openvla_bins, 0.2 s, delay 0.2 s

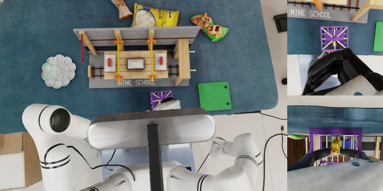R 88 51 1084, -11 -91 41, -99 12 -1, 19, tips 2 102 115, -13 121 146, -18 70 92, -34 75 80, -51 77 69. L 91 58 933, -2 -2 100, 99 -10 1, 15, tips -2 100 114, 16 117 144, 20 69 88, 37 74 78, 53 78 69. Camera 1127, 0 -15 -99

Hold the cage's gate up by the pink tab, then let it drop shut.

129 133 125 129 128 128 62 128 128 128 128 128 128 128 128 128 128 128 128 128 128 128 128 128 128 128 128 128 0 128 128 128 128 128 128 128 128 128 128 128 128 128 128 128
